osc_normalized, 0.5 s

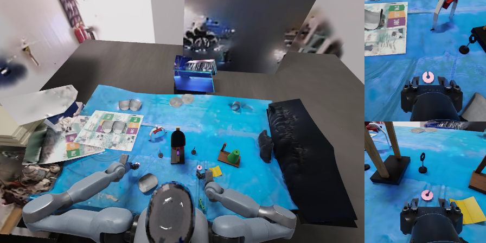R 436 -170 38, 69 15 -71, 22 -98 1, 57. L 440 329 53, 51 -8 -85, -15 -99 0, 55. Camera -56 -20 1242, 62 1 -79, 6 -100 3

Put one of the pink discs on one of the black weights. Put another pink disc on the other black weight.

[-0.007, 0.008, 0.004, -0.001, -0.003, -0.057, -0.13, -0.060, 0.024, -0.028, 0.010, 0.026, 0.031, -0.08]
